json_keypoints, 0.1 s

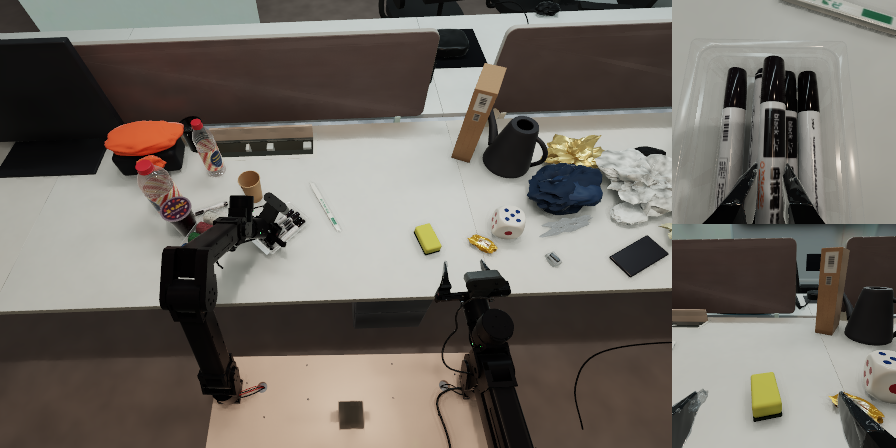R 245 -285 161, 100 6 0, 6 -100 0, 88. L 450 201 31, 47 -45 -76, -69 -72 0, 16. Camera -145 14 969, 54 1 -84, -1 -100 -2
{"right": {"points": [125.3, -292.2, 160.8, 241.8, -231.1, 161.2, 248.3, -338.7, 161.4]}, "left": {"points": [393.0, 254.7, 121.5, 437.2, 187.7, 30.5, 462.2, 213.9, 30.5]}}

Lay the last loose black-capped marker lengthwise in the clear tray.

{"right": {"points": [125.3, -292.1, 160.9, 241.8, -231.1, 161.4, 248.3, -338.7, 161.6]}, "left": {"points": [393.3, 254.1, 121.3, 432.1, 182.0, 29.9, 467.1, 219.4, 29.6]}}
